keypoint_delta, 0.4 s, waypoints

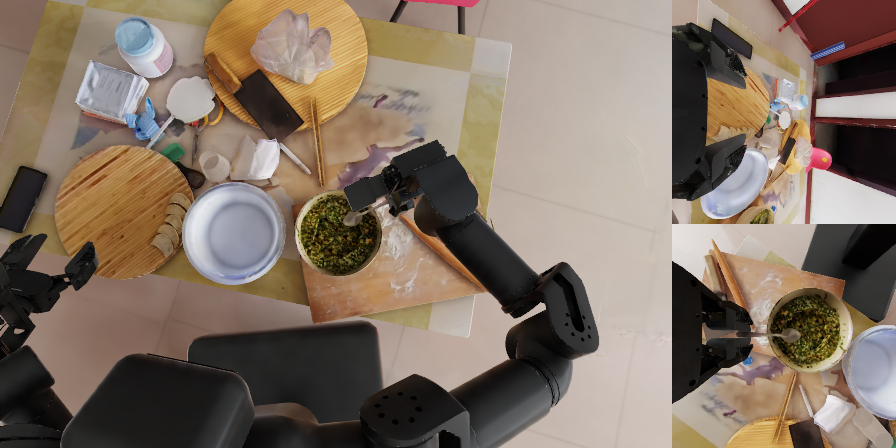R 124 994 224, -8 100 -5, -41 1 91, 11. L -520 879 127, 13 58 81, 99 1 -17, 82. Camera 1152, 0 99 17, 100 0 0

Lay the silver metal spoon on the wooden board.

R499476503495501511504501491
